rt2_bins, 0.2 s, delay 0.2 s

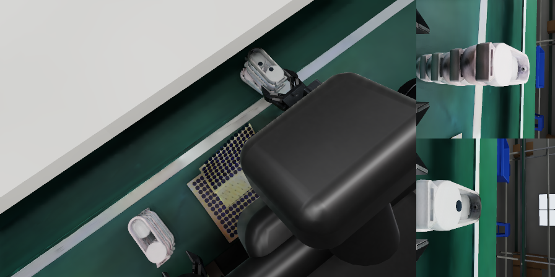R 282 -253 104, 96 5 -27, 5 -100 0, 77. L 17 303 88, 88 8 -48, 8 -100 -1, 80. Camera 134 105 945, 14 -10 -99, -59 -80 0

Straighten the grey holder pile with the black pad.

0 127 128 125 128 128 128 67 128 128 128 128 128 128 64
